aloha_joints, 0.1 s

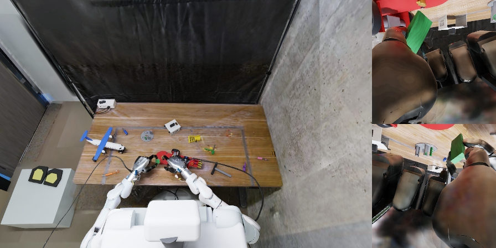R joints -66 -39 -38 -128 -59 -11 -1, 402 81 129, 30 55 -78, -87 -18 -46, 42, tips -30 -136 240, -29 -189 242, -7 -144 142, 13 -146 138, 32 -150 128. L joints 79 36 6 -96 50 -31 26, 440 145 77, 40 -68 -62, 87 5 50, 25, tips -32 151 231, -34 187 232, -12 152 144, 5 158 133, 24 162 123. Camera -106 -29 1373, 55 -2 -83, -2 -100 2
[1.381, 0.629, 0.112, -1.668, 0.877, -0.542, 0.453, 0.27, -0.032, 0.151, 0.231, -0.034, 0.187, 0.232, -0.012, 0.152, 0.144, 0.005, 0.158, 0.133, 0.024, 0.162, 0.123, -1.150, -0.675, -0.664, -2.239, -1.025, -0.196, -0.010, 0.44, -0.030, -0.136, 0.240, -0.029, -0.189, 0.242, -0.007, -0.144, 0.142, 0.013, -0.146, 0.138, 0.032, -0.150, 0.128]

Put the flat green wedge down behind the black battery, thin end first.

[1.398, 0.598, 0.120, -1.682, 0.872, -0.519, 0.458, 0.00, -0.032, 0.151, 0.231, -0.034, 0.187, 0.232, -0.012, 0.152, 0.144, 0.005, 0.158, 0.133, 0.024, 0.162, 0.123, -1.150, -0.675, -0.664, -2.239, -1.025, -0.197, -0.010, 0.43, -0.030, -0.136, 0.240, -0.029, -0.189, 0.242, -0.007, -0.144, 0.142, 0.013, -0.146, 0.138, 0.032, -0.150, 0.128]
